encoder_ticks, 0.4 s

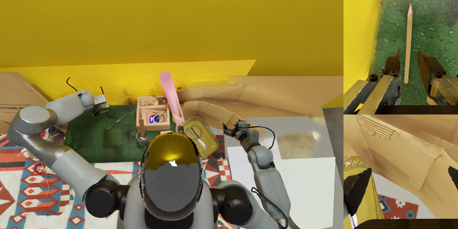R joints -101 43 56 126 47 -35 -6, 416 -335 148, 77 21 -60, 27 -96 1, 92. L joints 129 37 -54 -82 -51 20 27, 499 458 20, 19 7 -98, -92 -33 -21, 21. Camera -2 6 1232, 38 0 -92, 3 -100 2
896,2534,2684,3487,2582,1647,1981,92,3515,2474,1437,1116,1469,2280,2350,21

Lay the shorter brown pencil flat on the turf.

896,2534,2684,3487,2582,1647,1981,92,3524,2482,1441,1122,1458,2272,2340,21
